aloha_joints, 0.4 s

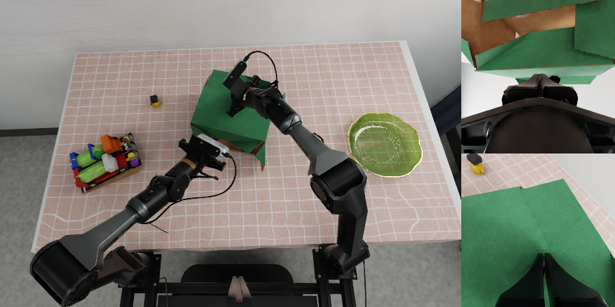R joints 29 118 -102 1 33 -27, 503 -16 157, 59 35 -73, 72 -63 28, 0. L joints -38 81 -42 -31 -8 27, 328 48 176, 72 -49 -49, 56 83 0, 0. Camera -6 1 915, 37 0 -93, -4 -100 -2
[-0.666, 1.415, -0.737, -0.549, -0.134, 0.475, 0.00, 0.509, 2.059, -1.772, 0.017, 0.573, -0.464, 0.00]

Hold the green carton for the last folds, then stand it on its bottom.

[-0.679, 1.434, -0.737, -0.416, -0.167, 0.347, 0.00, 0.506, 2.066, -1.757, 0.017, 0.584, -0.468, 0.00]
